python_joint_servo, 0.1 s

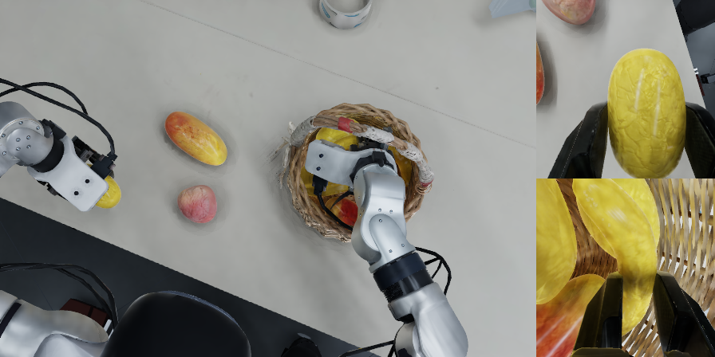R joints -73 -46 61 7 -6 33 39, 415 -86 69, 63 23 -75, 74 13 66, 16. L joints -25 105 -29 2 -31 -27 -74, 199 244 99, -3 -39 -92, -94 33 -11, 43. Camera 113 -51 921, 22 9 -97, 37 -93 0
right.servo_j([-1.273, -0.804, 1.067, 0.128, -0.108, 0.582, 0.678])
right.gripper.move(0.016)
left.servo_j([-0.443, 1.837, -0.504, 0.032, -0.535, -0.479, -1.298])
left.gripper.move(0.043)

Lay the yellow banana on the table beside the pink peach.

right.servo_j([-1.298, -0.893, 1.074, -0.021, -0.124, 0.584, 0.744])
right.gripper.move(0.000)
left.gripper.move(0.000)
